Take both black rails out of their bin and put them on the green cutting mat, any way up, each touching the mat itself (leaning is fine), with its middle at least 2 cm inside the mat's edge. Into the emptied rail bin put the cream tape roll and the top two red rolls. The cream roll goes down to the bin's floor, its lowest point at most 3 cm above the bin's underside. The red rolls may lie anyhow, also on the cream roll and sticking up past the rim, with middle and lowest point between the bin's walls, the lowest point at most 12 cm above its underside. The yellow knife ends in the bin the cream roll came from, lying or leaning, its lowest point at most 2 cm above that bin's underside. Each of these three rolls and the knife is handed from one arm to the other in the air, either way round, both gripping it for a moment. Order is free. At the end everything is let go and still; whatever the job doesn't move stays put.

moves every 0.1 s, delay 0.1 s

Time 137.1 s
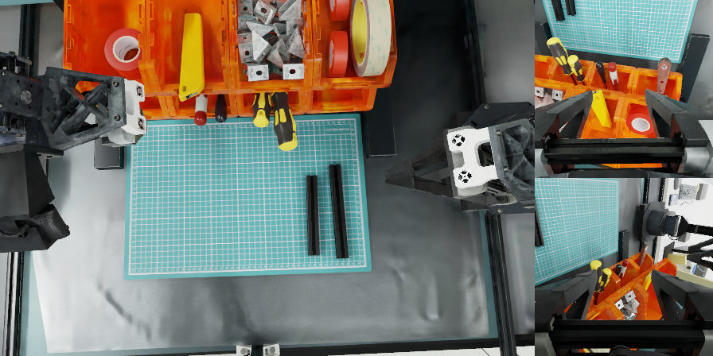C580 R534611267423564493436423496056 L457615284526596510404526495056

L502503495
L502504497
L502503498
L501503499
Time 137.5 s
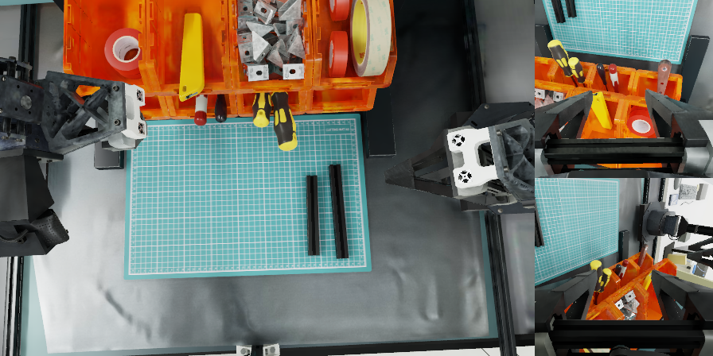C580 R534611267423564493436423496056 L458616283526596510404526496056

L501502500
hold
hold
hold
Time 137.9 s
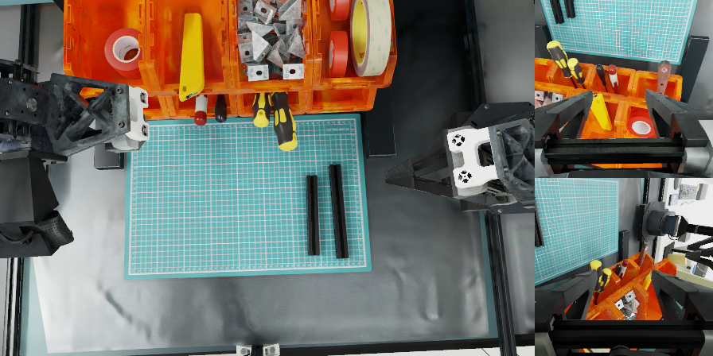C580 R534611267423564493436423496056 L458616283525596510403526496056

hold
hold
hold
hold
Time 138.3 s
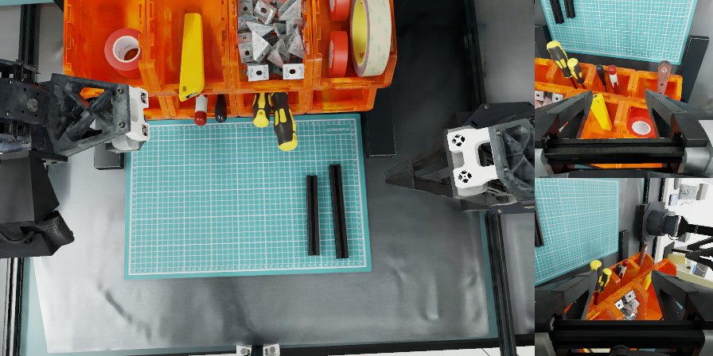C580 R534611267423564493436423496056 L458616283525596510403526496056

hold
hold
hold
hold
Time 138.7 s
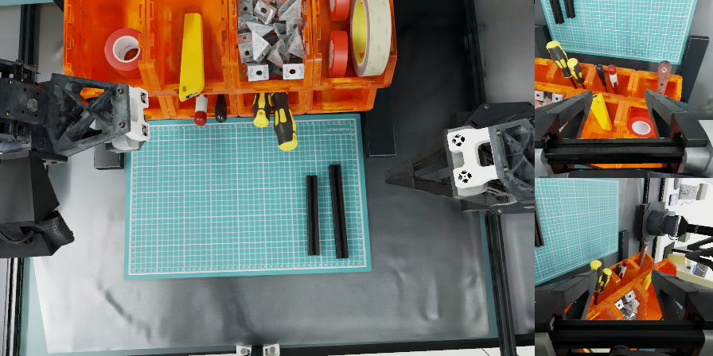C580 R534611267423564493436423496056 L458616283525596510403526496056

hold
hold
hold
hold
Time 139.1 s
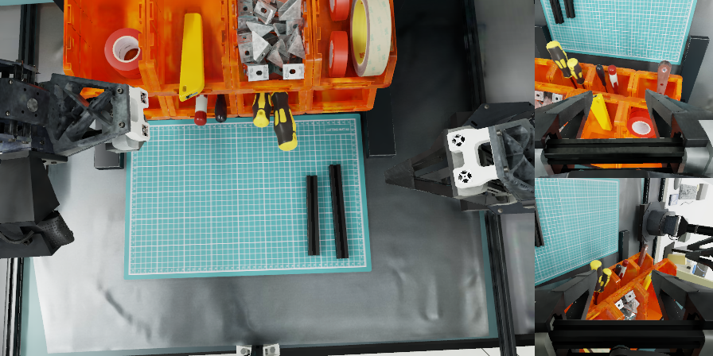C580 R534611267423564493436423496056 L458616283525596510403526496056

done
